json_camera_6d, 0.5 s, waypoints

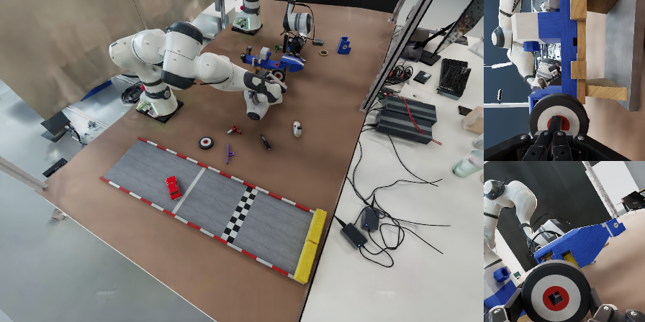R 208 -487 1236, 44 -76 48, 79 58 20, 76. L 291 -632 1329, -43 76 -50, 3 56 83, 0. Camera 869, -2 -56 -83
{"right": {"position": [0.208, -0.487, 1.236], "rotation": [0.425, -0.291, -0.857, 0.794, 0.575, 0.198], "gripper": 0.076}, "left": {"position": [0.291, -0.632, 1.329], "rotation": [-0.904, -0.339, 0.260, 0.029, 0.559, 0.829], "gripper": 0.000}}

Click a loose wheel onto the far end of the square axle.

{"right": {"position": [0.211, -0.492, 1.242], "rotation": [0.430, -0.292, -0.854, 0.792, 0.577, 0.201], "gripper": 0.036}, "left": {"position": [0.291, -0.632, 1.329], "rotation": [-0.904, -0.340, 0.259, 0.029, 0.558, 0.830], "gripper": 0.000}}
